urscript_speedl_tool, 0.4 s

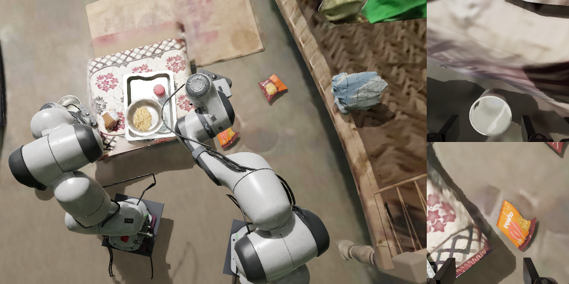R -10 1085 365, 10 98 15, 92 -3 -39, 68. L -598 1357 323, 0 100 -1, 58 -1 -81, 66. Camera 1461, 0 98 21, 100 0 0

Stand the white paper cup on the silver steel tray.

speedl(in_tool([-0.006, 0.007, 0.025, 0.00, 0.00, 0.01]), a=5) # right
rq_move(60) # right
speedl(in_tool([-0.001, -0.001, 0.001, 0.00, 0.00, 0.00]), a=5) # left
rq_move(63) # left
